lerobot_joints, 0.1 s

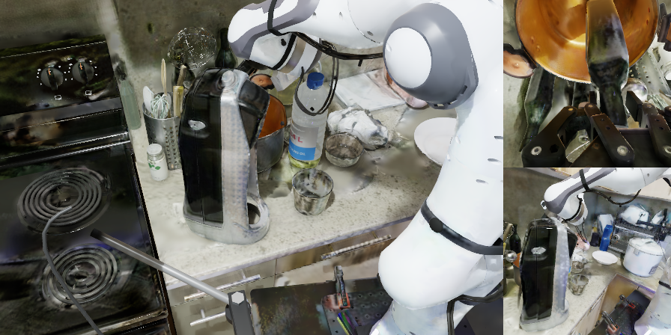R joints 17 5 6 -125 34 159 -53, 606 271 244, 39 40 -83, -72 69 0, 43. Camera -357 369 888, 71 -10 -70, -14 -99 1
{"j1.pos": 17.4, "j2.pos": 5.4, "j3.pos": 5.9, "j4.pos": -125.0, "j5.pos": 34.0, "j6.pos": 158.5, "j7.pos": -52.7, "grip.pos": 49}

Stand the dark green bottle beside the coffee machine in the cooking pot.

{"j1.pos": 17.4, "j2.pos": 5.3, "j3.pos": 5.8, "j4.pos": -125.3, "j5.pos": 34.0, "j6.pos": 158.5, "j7.pos": -52.8, "grip.pos": 4}
